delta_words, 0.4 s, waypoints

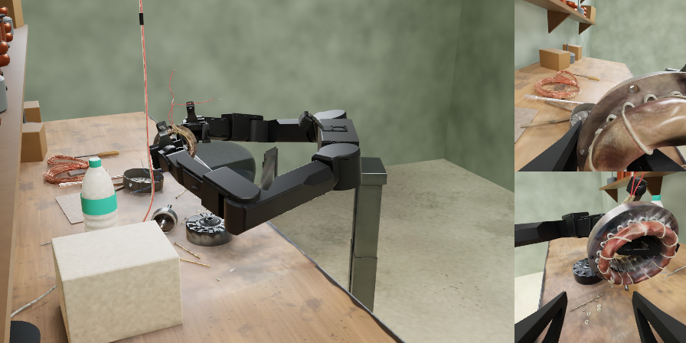R -214 560 1830, 6 6 -100, -100 7 -6, 65. L -309 551 1731, -47 2 88, 87 -16 47, 39. Base. Camera 756, 0 34 94, 100 0 0

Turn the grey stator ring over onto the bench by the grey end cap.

R left 16 down 30 away 5 tipaway 21 cw 7 tipright 1 close 18 L left 18 down 20 near 25 tipnear 12 ccw 10 tipright 12 close 39 B500500500
